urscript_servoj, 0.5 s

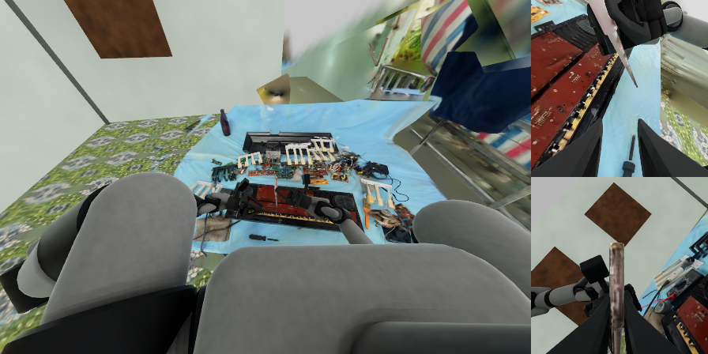R joints 18 28 -10 -112 56 31 -55, 442 4 186, 32 91 26, 63 0 -78, 11. L joints -9 61 -38 -107 43 5 -58, 391 76 132, -3 -95 -30, -89 -11 44, 31. Torso joints 600. Base. Camera 62 59 662, 69 -1 -72, -1 -100 0
servoj([0.3147, 0.4826, -0.1780, -1.9540, 0.9831, 0.5351, -0.9629]) # right
rq_move(222) # right
servoj([-0.1583, 1.0693, -0.6655, -1.8654, 0.7543, 0.0893, -1.0112]) # left
rq_move(167) # left
set_torso([0.600])
set_base([0.000, 0.000, 0.0000])

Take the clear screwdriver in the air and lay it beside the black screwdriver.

servoj([0.3114, 0.4765, -0.1736, -1.9542, 0.9861, 0.5351, -0.9629]) # right
rq_move(255) # right
servoj([-0.1306, 0.9818, -0.5986, -1.7833, 1.0507, 0.1537, -1.0672]) # left
rq_move(163) # left
set_base([0.000, 0.000, -0.0001])
